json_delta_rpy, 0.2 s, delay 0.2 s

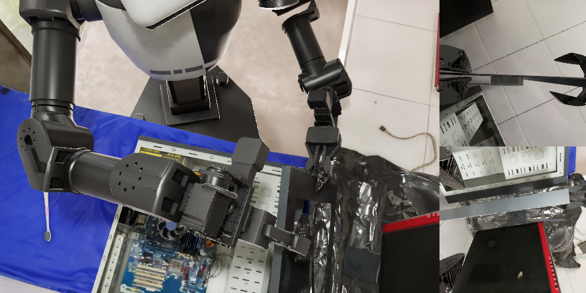R 551 134 449, 26 52 -81, 42 69 58, 92. L 430 267 279, 90 -43 12, -34 -83 -44, 5. Camera 579 4 1202, -31 5 -95, 18 98 0

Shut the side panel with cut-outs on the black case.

{"right": {"position": {"x": 8.4, "y": -8.5, "z": -0.4}, "rotation": {"roll": -3.9, "pitch": -2.0, "yaw": 0.1}}, "left": {"grip": 0.00}}
